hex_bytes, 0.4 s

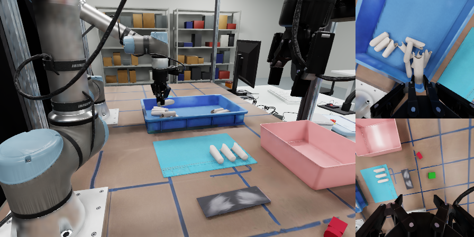R 204 98 384, -7 100 0, 1 0 -100, 87. L -84 311 983, -1 100 0, 67 0 -74, 25. Camera 448, 0 37 93, 100 -1 0

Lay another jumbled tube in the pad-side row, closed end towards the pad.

8008008008008008000138218547F380C8087B1FEF
